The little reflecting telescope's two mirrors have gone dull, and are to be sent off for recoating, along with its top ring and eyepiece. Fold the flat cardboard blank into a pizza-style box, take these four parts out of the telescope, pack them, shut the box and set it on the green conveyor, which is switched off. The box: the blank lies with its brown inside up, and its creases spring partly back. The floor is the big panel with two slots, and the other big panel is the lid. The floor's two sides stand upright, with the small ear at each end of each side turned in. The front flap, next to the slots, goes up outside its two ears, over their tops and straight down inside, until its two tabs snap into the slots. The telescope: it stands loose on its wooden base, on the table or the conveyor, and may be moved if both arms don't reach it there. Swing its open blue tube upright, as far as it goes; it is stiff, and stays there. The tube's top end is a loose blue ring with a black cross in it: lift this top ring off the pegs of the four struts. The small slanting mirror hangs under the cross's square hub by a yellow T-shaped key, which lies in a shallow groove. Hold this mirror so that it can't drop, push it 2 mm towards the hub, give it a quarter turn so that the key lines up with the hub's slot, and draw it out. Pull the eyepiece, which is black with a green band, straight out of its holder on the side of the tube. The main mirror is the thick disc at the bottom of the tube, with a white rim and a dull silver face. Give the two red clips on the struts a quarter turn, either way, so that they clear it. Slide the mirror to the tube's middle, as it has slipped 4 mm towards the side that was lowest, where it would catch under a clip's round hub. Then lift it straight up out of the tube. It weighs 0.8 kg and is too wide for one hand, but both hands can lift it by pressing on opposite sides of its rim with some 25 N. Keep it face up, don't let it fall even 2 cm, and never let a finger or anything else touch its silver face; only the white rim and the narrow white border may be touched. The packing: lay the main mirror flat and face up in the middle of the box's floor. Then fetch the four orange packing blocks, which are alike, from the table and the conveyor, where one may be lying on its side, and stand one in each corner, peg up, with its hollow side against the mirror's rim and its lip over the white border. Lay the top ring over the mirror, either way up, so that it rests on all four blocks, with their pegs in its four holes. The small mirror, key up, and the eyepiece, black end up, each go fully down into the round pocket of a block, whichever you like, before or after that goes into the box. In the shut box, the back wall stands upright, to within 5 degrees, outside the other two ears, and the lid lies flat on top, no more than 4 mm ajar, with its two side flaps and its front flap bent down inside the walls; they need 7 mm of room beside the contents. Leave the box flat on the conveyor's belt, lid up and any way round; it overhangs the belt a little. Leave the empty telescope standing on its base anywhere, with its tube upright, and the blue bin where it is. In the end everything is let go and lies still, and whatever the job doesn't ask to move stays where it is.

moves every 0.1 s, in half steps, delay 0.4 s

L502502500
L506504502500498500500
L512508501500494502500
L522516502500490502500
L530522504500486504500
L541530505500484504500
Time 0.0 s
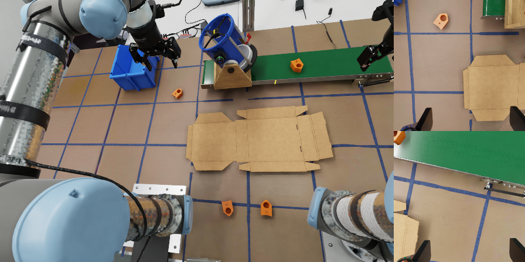C562 R616654368507599507599492514087 L445624371500600497600499493088

L550536504500480506500
L560544503502476506500
L570550500503472508500
L578556498503468508500
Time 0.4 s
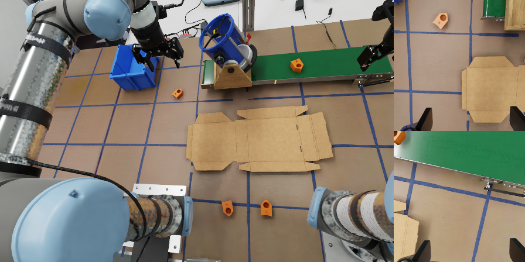C562 R616654368507599507599492514087 L448626371499600498600500497088

L586560495503464508500
L594566492505462510500
L601570488507460509500
L609576481507458509500
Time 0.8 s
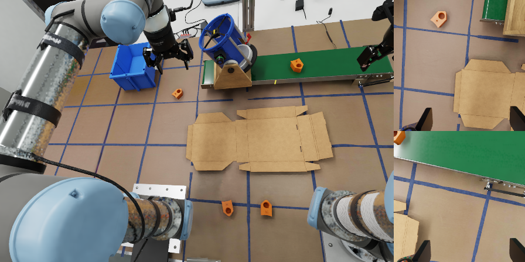C562 R616654368507599507599492514087 L455631372497600498600503508088

L614580475509454509500
L618582468511452509500
L621586462511452509500
L625588454513450509500
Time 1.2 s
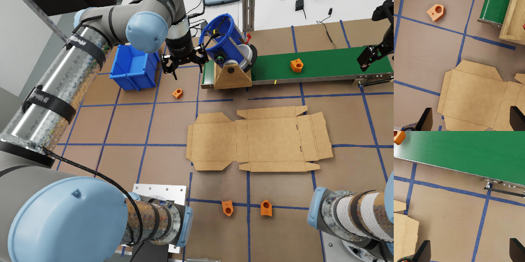C562 R616654368507599507599492514087 L465637371494600499597506522088

L626590446515450507500
L627592437515448507500
L627592429516448505500
L624594422518446505500
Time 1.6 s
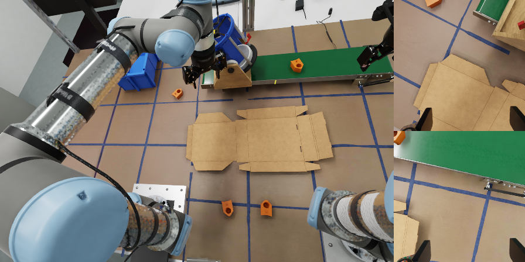C562 R616654368507599507599492514087 L479647367490599502591509541088

L622594416518446503500
L617594408520448502500
L612592402520448500500
L608592397520448498500
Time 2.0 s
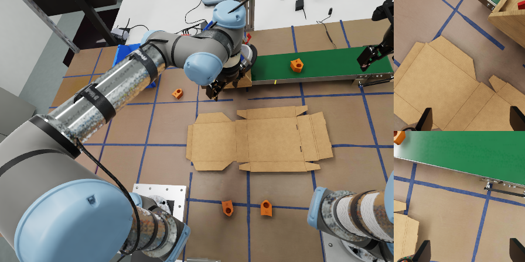C562 R616654368507599507599492514087 L496659359486599506578508562088

L602590393522450498500
L593588390522450496500
L587584389522452496500
L579580387520454494500
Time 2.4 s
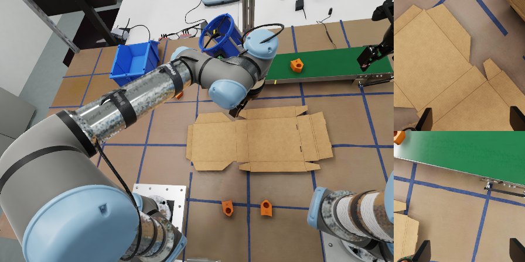C562 R616654368507599507599492514087 L509669350484598510564503576088

L571578388519456492500
L565574390519458492500
L557570393519460490500
L550566398517462491500
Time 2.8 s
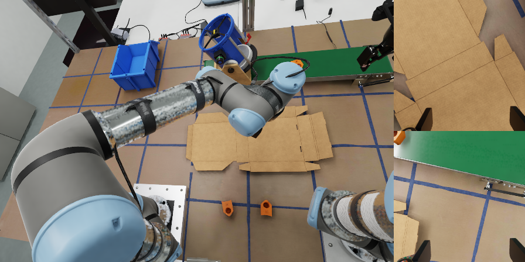C562 R616654368507599507599492514087 L521679337482597515547495588088

L544560402517464491500
L537554409515468491500
L531550417513472491500
L526544426511474491500
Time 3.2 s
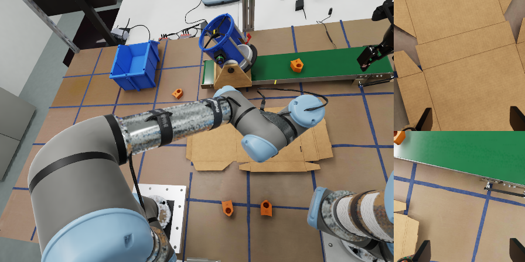C562 R616654368507599507599492514087 L530689323482596520528485595088

L521538436509478493500
L516532447507482493500
L513526457506486496500
L508518469506490496500
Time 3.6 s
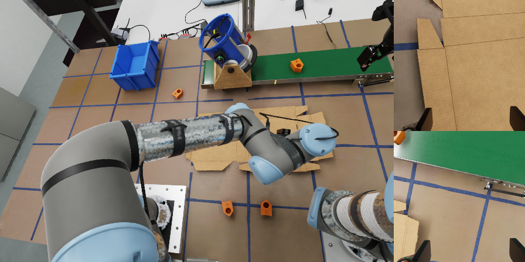C562 R616654368507599507599492514087 L534696312483596524515478597088

L504512480504494498500
L503508488
L502504494
L500502496
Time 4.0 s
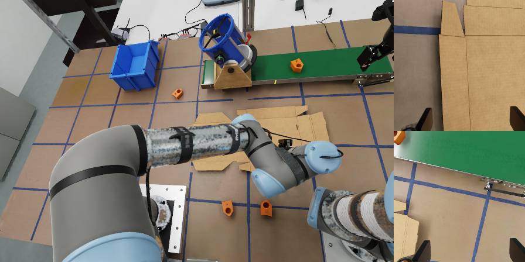C562 R616654368507599507599492514087 L536699306484595526507475597088

hold
hold
hold
hold
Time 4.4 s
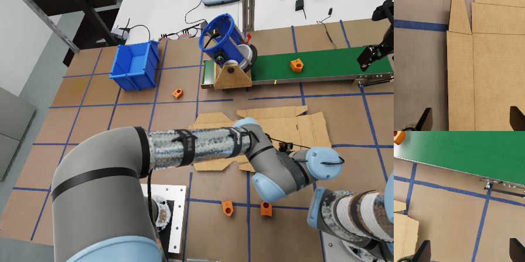C562 R616654368507599507599492514087 L536700305484595526505474596088

R498502500
R494504500500504500500
R488510499500510502500
R480518498500516504500
R474526496498522506500
R464534497499530508500
R455542496499536508500
R447548492499542508500
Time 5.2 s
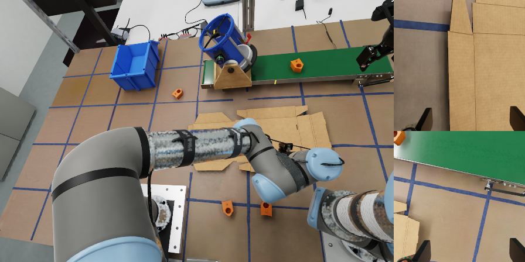C562 R615655368507600507599492512087 L536700304484595527505474596088

R439554491497548510500
R433560487497554510500
R428564484495558512500
R422568480495562512500
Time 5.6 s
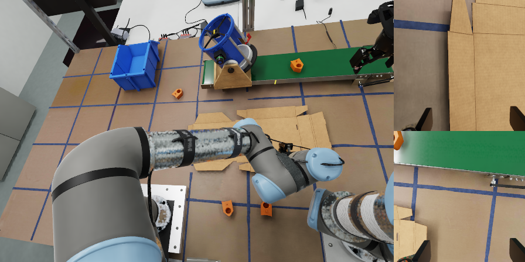C562 R610659367505600506600495499087 L536700304484595527505474596088

R420570476493566513500
R415572473491570513500
R413574469491572513500
R411576465489574511500
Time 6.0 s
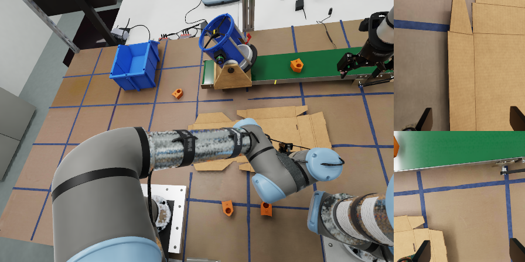C562 R602666366501600503597499476087 L536700304484595527505474596088

R411576461489574511500
R410576457487574509500
R410574453487576509500
R412572451485576509500
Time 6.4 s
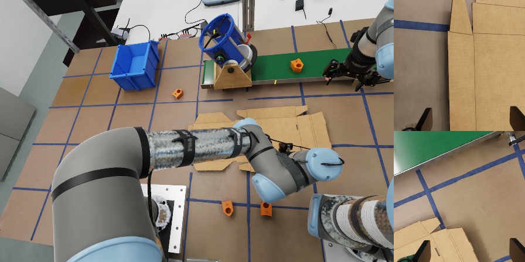C562 R592675363497600500586503449087 L536700304484595527505474596088

R414570449485574507500
R415568447483572507500
R419564444482570505500
R423562444482568505500
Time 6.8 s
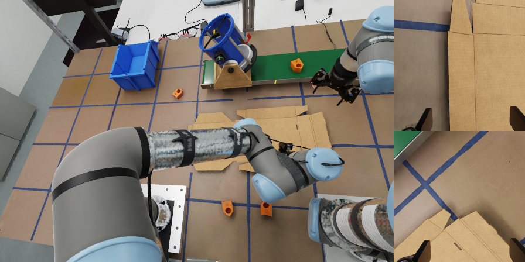C562 R583683358493600497569503428087 L536700304484595527505474596088

R429558444484564503500
R433554445484562503500
R440548449484556501500
R446544450486552501500
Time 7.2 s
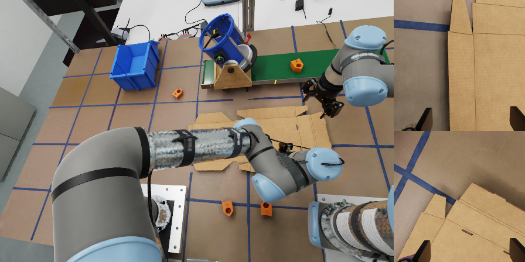C562 R572692351488599493540498409087 L536700304484595527505474596088

R452538456486546501500
R459534459488540501500
R465528467490534501500
R474522472492526501500
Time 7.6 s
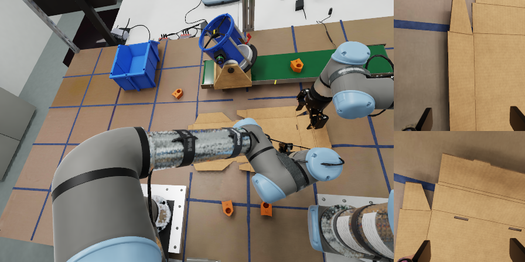C562 R564698345485598490516492402087 L536700304484595527505474596088

R480516480494520500500
R487510487496512500500
R491506493498508500500
R496504496
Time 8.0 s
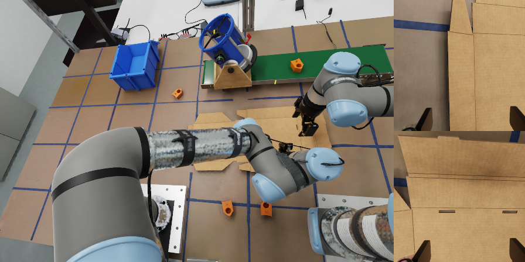C562 R559702340482598488500488401087 L536700304484595527505474596088

hold
hold
hold
hold
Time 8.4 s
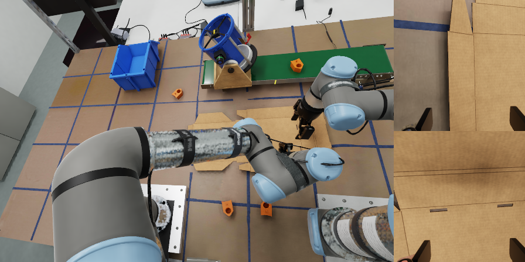C562 R558703339482598487495486401087 L536700304484595527505474596088

hold
L502500500500500500462
R502500498500498500500 L502498500500498500462
R502510498 L502508500500498500462
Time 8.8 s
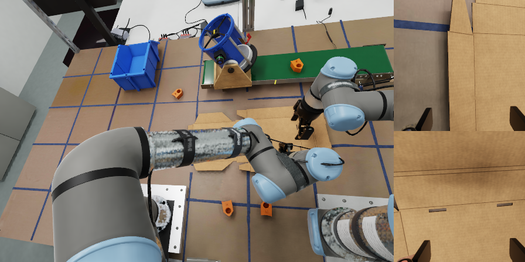C562 R558703339482598487494486401087 L536700304484595527505474596088

R502518498 L502518500
R502526500 L500528500500500500471
R502528500 L500534500500500500487
R502528500 L498536498
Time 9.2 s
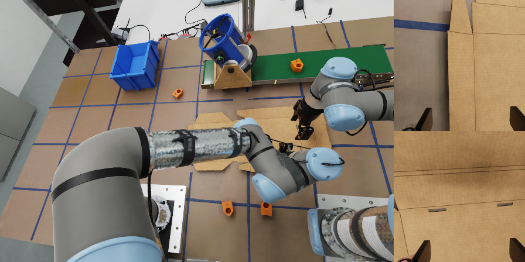C562 R558703338482597487495486401087 L536700304484595527505474596079

R502528500 L498534498
R500526500 L498532498
R500524502 L498530498
R500520502 L498528500
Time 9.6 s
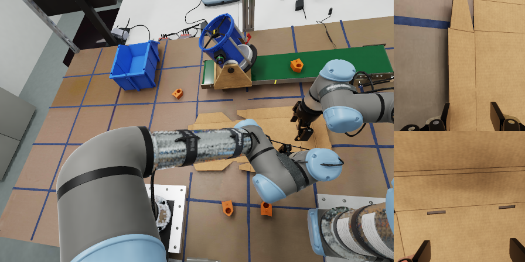C562 R558706338482597487495486401087 L537703304484595527504474596050

R500518502 L498526500
R502516500 L498524500
R502516500 L498522500
R502514500 L496520500
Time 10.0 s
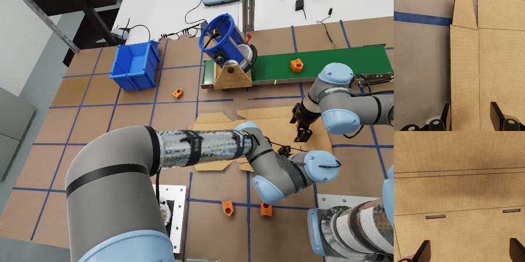C562 R558709338482597487495486401087 L537706304484595527504474596050

R502512500 L496518500
R500512500 L496516500
R500510500 L498514500
R500510500 L498514500
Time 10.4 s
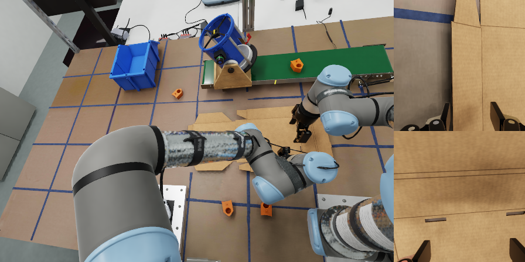C562 R558711338482597487495486401087 L537708304484595527504474596050

R500508500 L498512500
R502508500 L498512498
R502506500 L498512498
R502508500 L496510498
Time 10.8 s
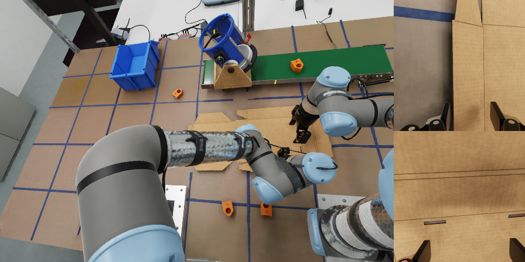C562 R558713338482597487495486401087 L537710304484595527504474596050

R502508502 L496508498
R502506502 L496506498
R502506502 L498506500
R500506500 L498504500
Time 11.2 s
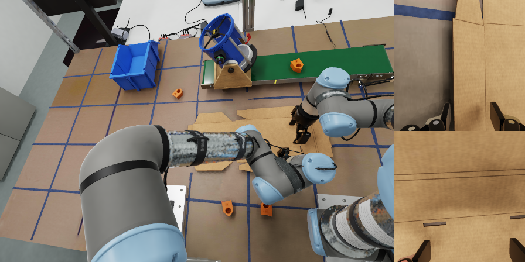C562 R558714338482597487495486401087 L537711304484595527504474596050

R500506500 L498504500
R500506500
R502506500
R502504500
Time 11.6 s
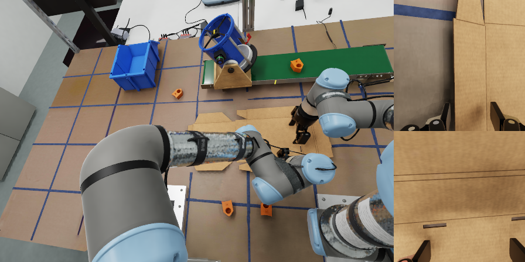C562 R558714338482597487495486401087 L537711304484595527504474596050

hold
hold
hold
hold
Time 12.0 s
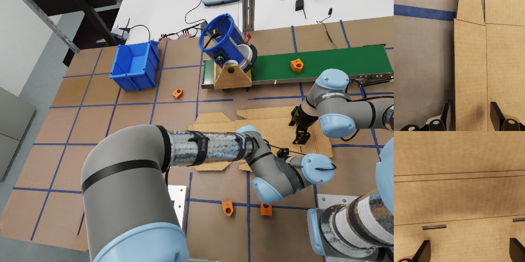C562 R558715338482597487495486401087 L536712304484595527505474596050

L500500506
L501500514
L501488518
L502478522
L504474520
L504472526494502497500
L505474532487502491500
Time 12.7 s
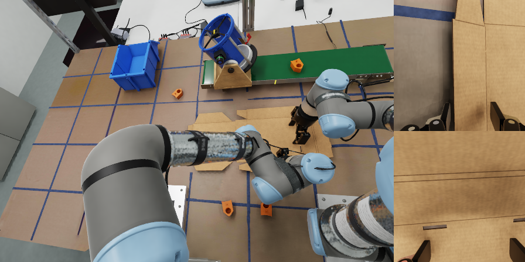C562 R558715338482598487495486401087 L536712305484595526505474596050

L505478536481502490500
L503486536477502486500
L503492536473502484500
L503498534472502482500
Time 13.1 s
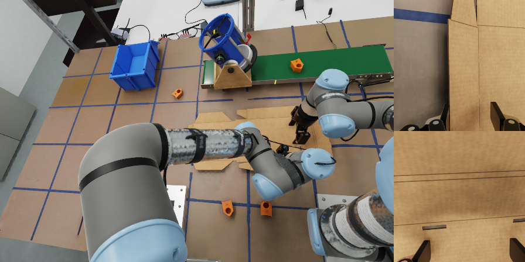C562 R558715339482598488495487401087 L536709308484596525505475597050

L502500530472502482500
L502502528475502484500
L502502526477502484500
L502502524479502486500
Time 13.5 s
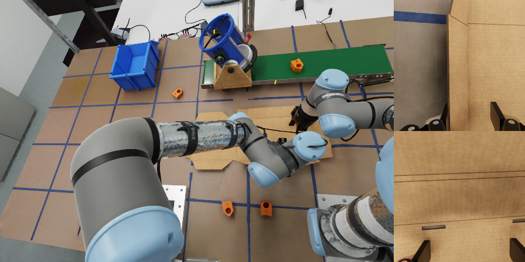C562 R558715339482598488495487401087 L537708312490598515505485599050

L503500514485500489463
L502498504489500493463
L502496494494500497463
L501496490
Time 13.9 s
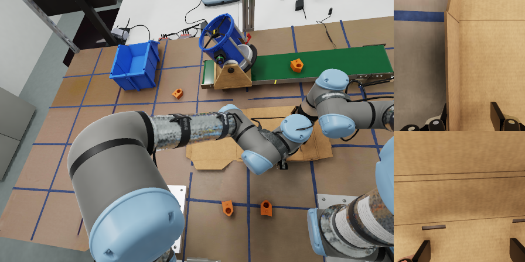C562 R558715339482598488495487401087 L537709315497600504505496600050

L499496486500500498472
L499496488500500498488
L500500500
hold
